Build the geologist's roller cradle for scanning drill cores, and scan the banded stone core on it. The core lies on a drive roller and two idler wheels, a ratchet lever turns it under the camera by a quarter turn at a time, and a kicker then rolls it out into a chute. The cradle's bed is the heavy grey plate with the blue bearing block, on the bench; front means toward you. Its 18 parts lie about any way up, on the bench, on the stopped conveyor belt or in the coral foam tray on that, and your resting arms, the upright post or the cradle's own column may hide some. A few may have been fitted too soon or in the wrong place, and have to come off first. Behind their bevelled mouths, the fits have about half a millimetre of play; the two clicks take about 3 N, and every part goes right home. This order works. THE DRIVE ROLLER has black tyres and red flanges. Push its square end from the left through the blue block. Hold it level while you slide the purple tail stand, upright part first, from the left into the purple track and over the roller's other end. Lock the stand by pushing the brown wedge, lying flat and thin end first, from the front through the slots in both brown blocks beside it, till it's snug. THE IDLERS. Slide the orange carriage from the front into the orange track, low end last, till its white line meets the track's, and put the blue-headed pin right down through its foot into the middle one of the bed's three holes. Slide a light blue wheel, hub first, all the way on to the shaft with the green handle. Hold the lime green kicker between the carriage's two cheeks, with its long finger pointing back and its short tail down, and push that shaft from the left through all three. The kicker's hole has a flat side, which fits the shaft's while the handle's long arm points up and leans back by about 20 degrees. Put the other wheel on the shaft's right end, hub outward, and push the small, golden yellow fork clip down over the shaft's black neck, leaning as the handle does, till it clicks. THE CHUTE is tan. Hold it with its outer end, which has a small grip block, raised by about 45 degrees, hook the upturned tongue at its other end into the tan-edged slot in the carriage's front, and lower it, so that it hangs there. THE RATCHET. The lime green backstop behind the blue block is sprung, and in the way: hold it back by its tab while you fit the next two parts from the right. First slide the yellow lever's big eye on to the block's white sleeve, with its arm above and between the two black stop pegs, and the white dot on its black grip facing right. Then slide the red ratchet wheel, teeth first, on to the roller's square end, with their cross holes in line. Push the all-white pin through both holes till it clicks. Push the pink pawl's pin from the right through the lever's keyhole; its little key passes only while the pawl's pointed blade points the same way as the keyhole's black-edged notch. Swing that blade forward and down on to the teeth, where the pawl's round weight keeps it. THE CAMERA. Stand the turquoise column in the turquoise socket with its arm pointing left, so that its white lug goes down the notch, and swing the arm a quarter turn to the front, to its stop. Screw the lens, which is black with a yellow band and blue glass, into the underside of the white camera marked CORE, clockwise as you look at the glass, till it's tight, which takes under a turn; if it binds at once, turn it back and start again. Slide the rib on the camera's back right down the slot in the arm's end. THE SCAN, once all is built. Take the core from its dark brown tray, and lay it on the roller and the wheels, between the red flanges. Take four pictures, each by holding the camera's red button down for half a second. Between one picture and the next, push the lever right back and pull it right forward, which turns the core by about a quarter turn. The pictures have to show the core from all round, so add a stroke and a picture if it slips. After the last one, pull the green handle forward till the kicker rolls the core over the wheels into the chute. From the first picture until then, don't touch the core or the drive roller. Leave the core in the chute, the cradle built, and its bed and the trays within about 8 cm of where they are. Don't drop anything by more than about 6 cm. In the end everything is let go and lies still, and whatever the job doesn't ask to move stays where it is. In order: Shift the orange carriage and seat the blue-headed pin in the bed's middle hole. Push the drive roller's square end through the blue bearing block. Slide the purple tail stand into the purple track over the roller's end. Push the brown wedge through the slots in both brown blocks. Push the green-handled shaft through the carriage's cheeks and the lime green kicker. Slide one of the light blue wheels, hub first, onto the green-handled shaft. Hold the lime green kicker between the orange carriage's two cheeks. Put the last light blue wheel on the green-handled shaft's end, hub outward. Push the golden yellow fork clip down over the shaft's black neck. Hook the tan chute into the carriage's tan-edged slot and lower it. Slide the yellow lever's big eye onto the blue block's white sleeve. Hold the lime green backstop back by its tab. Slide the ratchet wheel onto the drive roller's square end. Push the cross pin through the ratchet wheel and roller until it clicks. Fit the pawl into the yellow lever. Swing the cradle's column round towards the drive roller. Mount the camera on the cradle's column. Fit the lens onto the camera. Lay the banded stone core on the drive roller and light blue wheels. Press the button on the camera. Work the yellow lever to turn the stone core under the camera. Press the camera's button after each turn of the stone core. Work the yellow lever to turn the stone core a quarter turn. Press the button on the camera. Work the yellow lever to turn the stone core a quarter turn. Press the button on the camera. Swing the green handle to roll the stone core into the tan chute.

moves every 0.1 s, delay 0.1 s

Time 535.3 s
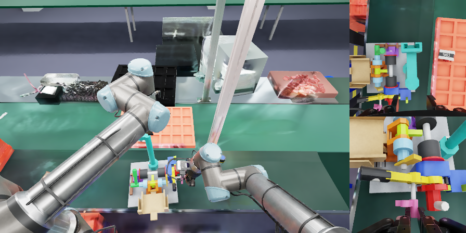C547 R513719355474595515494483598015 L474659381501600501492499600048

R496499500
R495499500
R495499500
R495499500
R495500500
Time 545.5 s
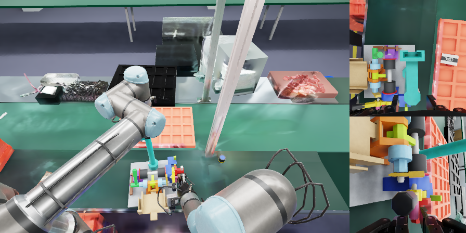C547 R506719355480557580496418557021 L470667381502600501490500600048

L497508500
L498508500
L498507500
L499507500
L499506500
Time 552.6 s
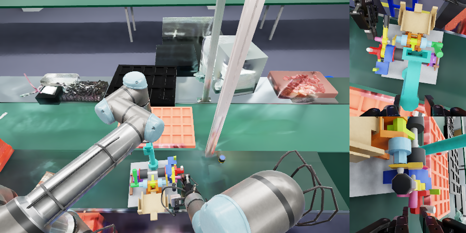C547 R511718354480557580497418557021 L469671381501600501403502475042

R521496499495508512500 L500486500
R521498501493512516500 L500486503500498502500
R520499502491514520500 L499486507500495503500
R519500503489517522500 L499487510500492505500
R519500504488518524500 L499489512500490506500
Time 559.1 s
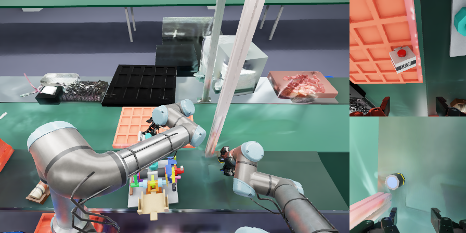C547 R561719373484593533506534406056 L460696413430569519483510402074

R501500501 L501503501
L501502500
L501502500
hold
hold
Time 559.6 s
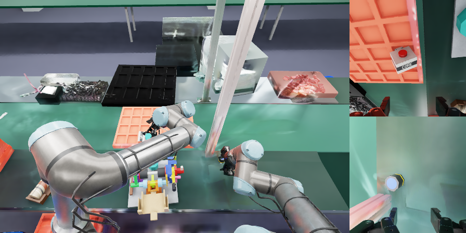C547 R561719373484594532505533406056 L460696413430568520483511402074

hold
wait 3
R503501504498508503500 L499505501503498502500
R506502507495515505500 L498511502506497503500
R506502507495515505500 L498511502506497503500
R508502509493519506500 L497515502508496504500
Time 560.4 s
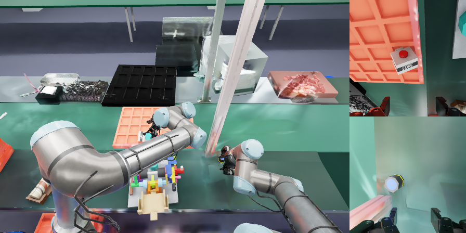C547 R561719374484594530497530405056 L460698414428567521485514402074

R510503511492522506500 L498517502510496504500
R508502509494519505500 L498514502509497503500
R509503512493521505500 L498516502510496504500
R509503513492523505500 L498517502511496504500
R507502511494519504500 L498514502509497504500
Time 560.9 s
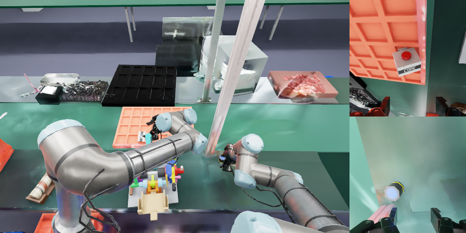C547 R564720377485595527476523406056 L459702414425561524488522403074

R507502512493520505500 L498515502509497504500
R507502511493520504500 L498515502509497504500
R506503511493519504500 L498515502509497503500
R506503511493519504500 L498515502509497503500
R506503511494519504500 L498514502509497503500
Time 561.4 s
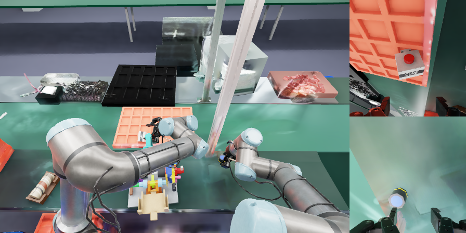C547 R566721381486597522454513412056 L458708415421555527490532406074

R506502510494518503500 L498513502508498503500
R506502509495516503500 L498512502508498503500
R505502509495515503500 L498511502507498503500
R505502508496514502500 L499510502506498502500
R504502507496513502500 L499509501506498502500
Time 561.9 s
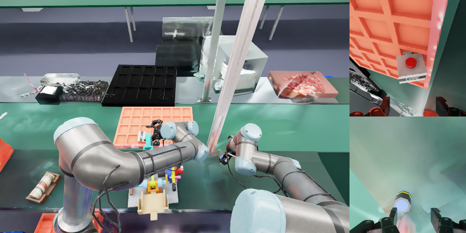C547 R567721384487597519441508420056 L458711415419551529491538408074

R504502507496512502500 L499508501505499502500
R503501506497510502500 L499508501505499502500
R503501505497509501500 L499507501504499502500
R502501504498508501500 L499506501504499501500
R502501504498507501500 L499505500503499501500
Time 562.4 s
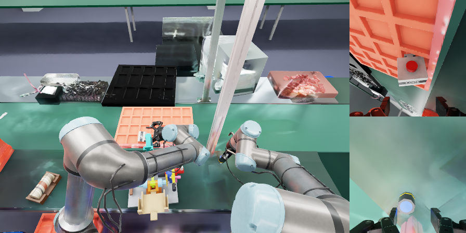C547 R568722386487598517432504427056 L457713416418547531491543410074

R502501504498507501500 L499505500503499501500
R502501504498506501500 L499504500503499501500
R502501503498506501500 L499504500503499501500
R502501503498505501500 L499504500503499501500
R502501503498505501500 L499504501
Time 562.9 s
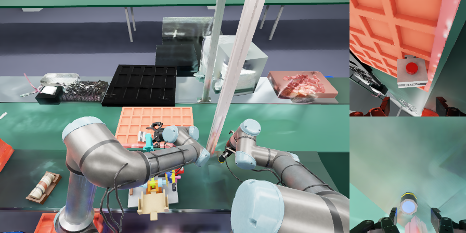C547 R569722387488598516427502431056 L457715416417546531492545411074

R502501503498505500500 L499504501502500501500
R502501503498506500500 L499504501502500501500
R502501503498506500500 L499504500502500501500
R502501503498506501500 L500504500503499501500
R502501503498505501500 L500504500503499501500
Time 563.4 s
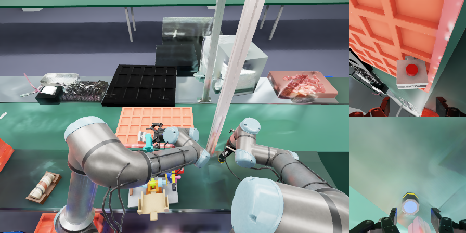C547 R569722388488598515424500435056 L457716416416544532491547412074

R502501503499505501500 L499504500503499501500
R502500502499504501500 L500503501
R501500502 L500502501
hold
hold
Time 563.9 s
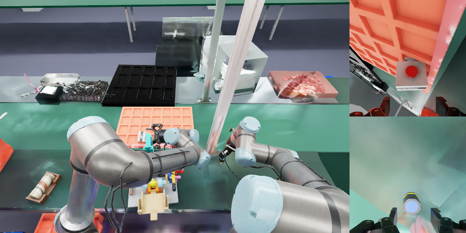C547 R569723388488598514421499439056 L457717416416543532492549413074

hold
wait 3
L499504503
L499509506
L498510506
L497513508
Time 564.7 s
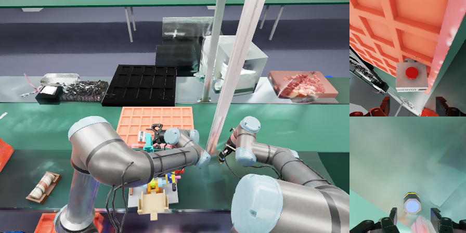C547 R569723389488598514421499439056 L457718417416543533492550414074

L496514508501499500500
L496513508
L494512508
L493511507
L493509507
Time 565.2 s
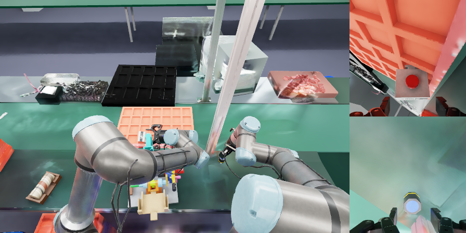C547 R569723389488598514421499439056 L456722419415542532492550414074

L492508506
L491507505
L490507504
L492505503
L492505503
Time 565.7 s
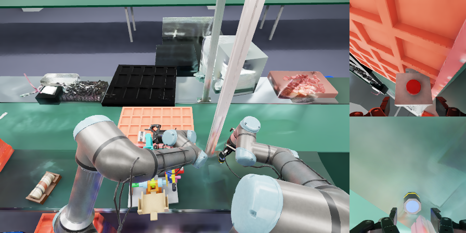C547 R569723389488598514421499439056 L454724421415542532492550414074

L492504503
L493504502
L493504502
L493503502
L494503502
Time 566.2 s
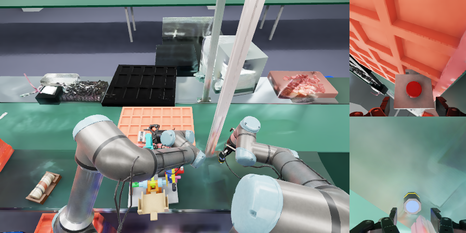C547 R570723389488598514421499439056 L452725422415542532492550414074

L494503502
L495503501
L495503501
L495502501
L495502501
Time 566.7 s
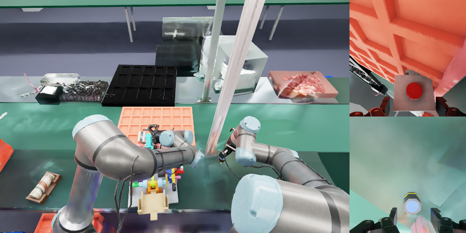C547 R570723389488598514421499439056 L450726422415542532492550414074

L496502501
L496502501
L496502501
L496502501
L496502501
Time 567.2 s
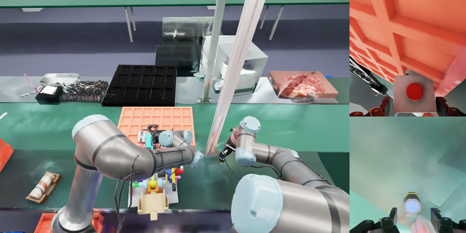C547 R570723389488598514421499439056 L450726422415542532492550414074

L496502501
L496502501
L496502501
L496502501
L497502500
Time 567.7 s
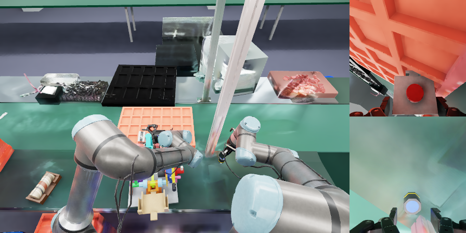C547 R569723389488598514421499439056 L449726423415542532492550414074

L497501500500500500460
L498501500500500500460
L498501500500500500460
hold
L499500499500500500460
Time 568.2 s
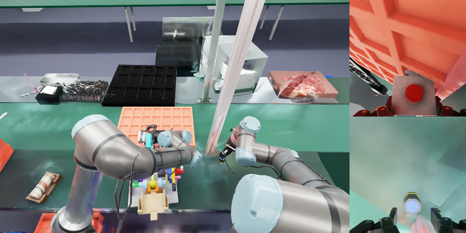C547 R569723389488598514421499439056 L448727423415542532492550414061

L499500499500500500460
L499500499500500500460
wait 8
R500506501
R499510501
R499513502
R499516502500500499500
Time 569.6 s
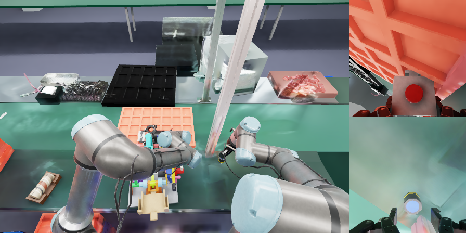C547 R569724389488598514421499439056 L448727423415542533492551414061

R499516502
R499516502
R499513501
R499512501
R499512501
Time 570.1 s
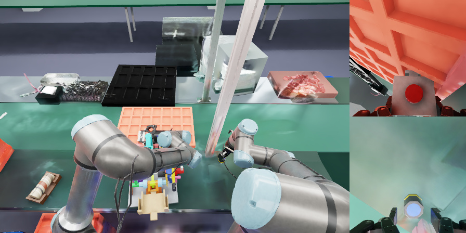C547 R569728390489598514421500439056 L448727423415542533492551414061

R499512501
R499510501
R499510501
R499509501
R499509501
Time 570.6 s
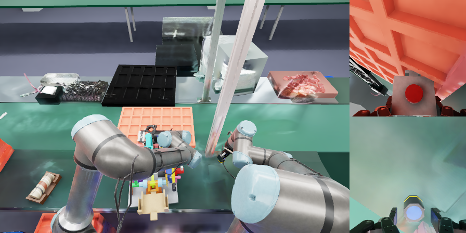C547 R569731390489598514421500439056 L448727423415542533492551414061

R499509501
R499508501
R499507501
R499507500
R499506500
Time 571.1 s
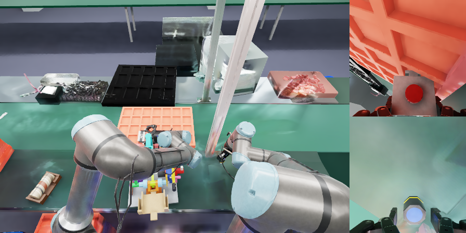C547 R568733390489598514421500439056 L448727423415542533492551414061

R499506500
R500506500
R500506500
R500505500
R500504500
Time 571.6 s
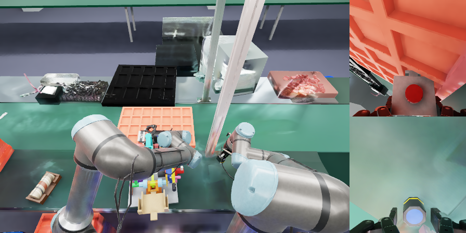C547 R568734390489598514421500439056 L448727423415542533492551414061

R500504500
R499505500
R499504500
R499504500
R499504501
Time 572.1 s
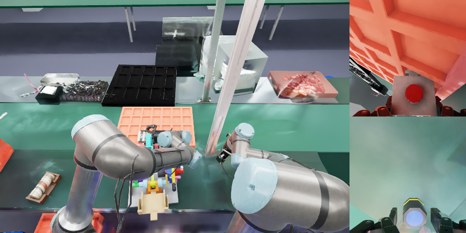C547 R568735390489598514421500439056 L448727423415542533492551414061

R500504501
R500503501
hold
R500501500501500500460
R500500500501500500460
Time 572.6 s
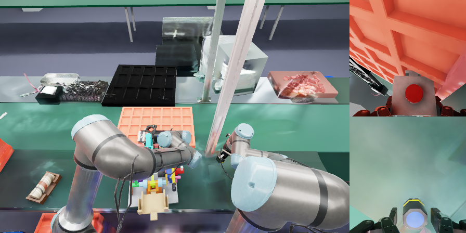C547 R568736391489598514421500439056 L448727423415542533492551414061

R500500500501500500460
hold
R500499500500500500460
R500499500500500500463
R500499500500500500463
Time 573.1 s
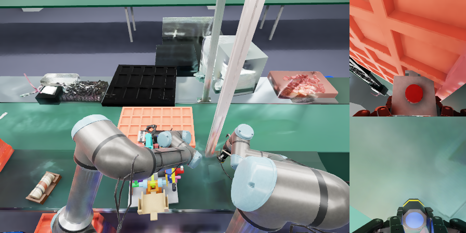C547 R568736391489598515421500439037 L448727423415542533492551414061

R500499500500500500464
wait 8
R501496500 L500494500
R501492499 L500488500
R502487498 L500482500
R502485497 L501477500
R502487498 L501480500
R500488497500499501490 L502480499501499499490
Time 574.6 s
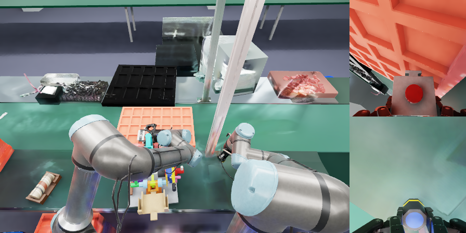C547 R568733390489598515421500439037 L448723423415542532492550414061

R498488496 L504479498502499497490
R497488495501498502490 L505478496503498496490
R496487494501497502490 L506476496504498495490
R496487494501497502490 L507475495504497495490
R496488493500497502490 L507477495504497495490
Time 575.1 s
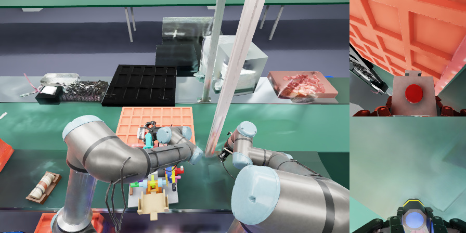C547 R568729389487598515422500437037 L449717422416544532495552415061

R494489493501496502490 L508477494505497494490
R492489492501496502490 L509477493505496493490
R491489491501495503490 L509477492506496492490
R490489490501495503490 L510477492506495491490
R490489490501494504490 L510477491507495491490
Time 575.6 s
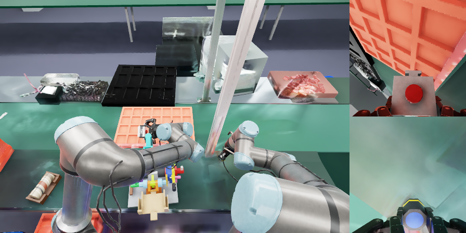C547 R566725387484597516425498434037 L451711420418547531502557418061

R491490491501495503490 L510480492506496492490
R489491490502494503490 L510480492506495492490
R488491489502494504490 L510479492506495491490
R487492489502493504490 L510479491506495491490
R486492488502493504490 L510478491506495491490
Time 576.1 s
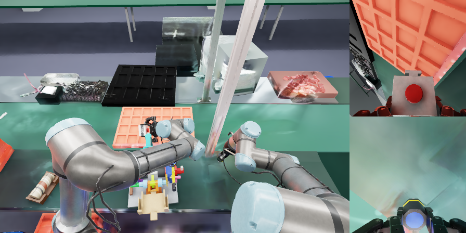C547 R562722384479596516430497429037 L454705417421553530512562422061

R485492488502493504490 L511477491506494491490
R487493489502494504490 L510480492505495492490
R487493489502494504490 L510480492505495492490
R487493489503493504490 L510480492506495492490
R486493489503493504490 L510479491506494491490
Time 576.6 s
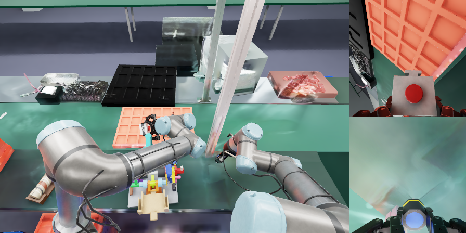C547 R559719381474595517434496425037 L456699415423557529520565426061

R485493488503493504490 L510478491506494491490
R485493488503493504490 L511477490506493491490
R487494489502494504490 L509480492505494492490
R487493489503494504490 L510480491505494492490
R486493489503493504490 L509479491505494492490
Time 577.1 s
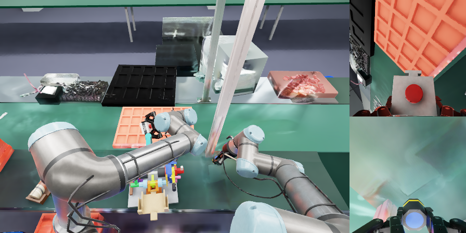C547 R554717377469593518441496420037 L459693412427562528531567433061

R486493489503493504490 L510479491505494491490
R485492488503493504490 L510478491506493491490
R485492488503493504490 L511477491506493491490
R487493490503494504490 L509480492505494492490
R487493489503494504490 L509480491505494492490
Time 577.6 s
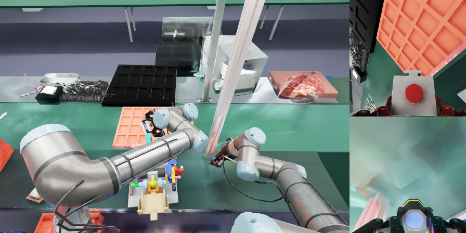C547 R550714375464591519446496416037 L462688410430566527540568438061

R486493489503493504490 L509480491504494492490
R485493488504493504490 L509479490505493491490
R484492488504493504490 L510478490505493491490
R484492487504493505490 L510477490505492490490
R487494490503494504490 L508482492504494492490
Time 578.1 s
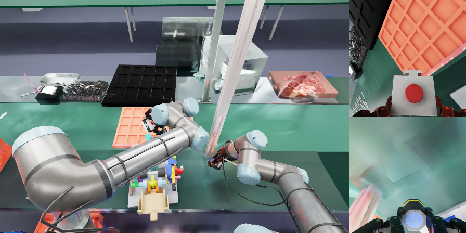C547 R546712371459589519452497412037 L464682408434570526550567445061

R487494489503494504490 L508482491504493492490
R486493489504494504490 L508481491504493492490
R485492488504493504490 L508480489504492491490
R483491487505493504490 L508479489504492490490
R484492488504493504490 L508480489504492490490
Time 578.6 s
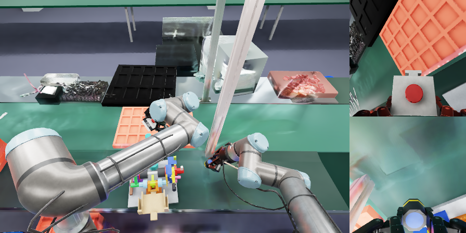C547 R542709368454586520459499409037 L467677405438575524559565452061

R484492487505493504490 L507480489504492490490
R484492487505493505490 L507480489504491490490
R483491487505492505490 L507480488504491490490
R482491486506492505490 L507480488504491489490
R484492488505493504490 L506482489503492490490
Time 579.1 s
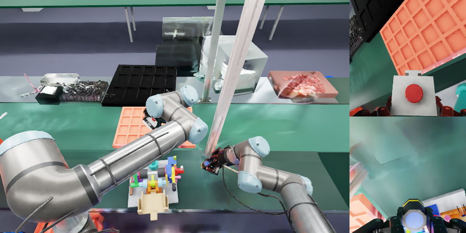C547 R537706364448583521466502406037 L469672402444580522569560460061

R484492487505493504490 L505483489503492490490
R484491487505493504490 L504483488503491490490
R483491487506493505490 L504483488503491489490
R482490486506493505490 L504483487503490489490
R484492488505494504490 L503485489502491490490
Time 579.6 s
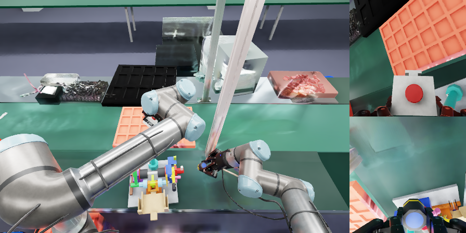C547 R532703360443579521473506404037 L470667399450584520578554469061

R484492488506494504490 L503485489502491490490
R484492488506493504490 L502485489502491490490
R483491487506493505490 L502485488502491489490
R482491486507493505490 L502485487502490489490
R484492488506494504490 L502487489501491490490
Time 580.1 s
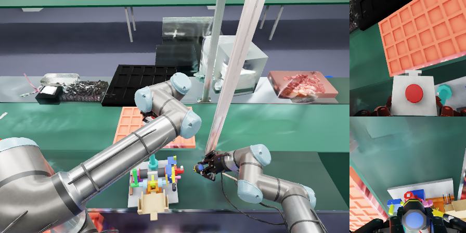C547 R528700357438575522479511403037 L471664395457589518586546478061

R484492488506494504490 L501488489501491490490
R484492488506494504490 L501488488501491489490
R483491487506493505490 L500488488501491489490
R481491487507493505490 L500488487501490488490
R484492488506494504490 L499490488500492490490
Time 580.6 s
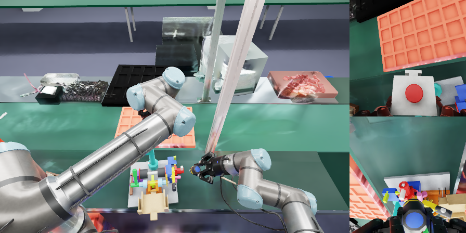C547 R522697353432570523485518403037 L471660392467593515593535488061

R483492488506494504490 L499491488500491490490
R483492488507494504490 L498492488500491490490
R482491487507494505490 L498492487499491489490
R481491487508494505490 L497492487499490488490
R484492488506494504490 L497493488499492490490
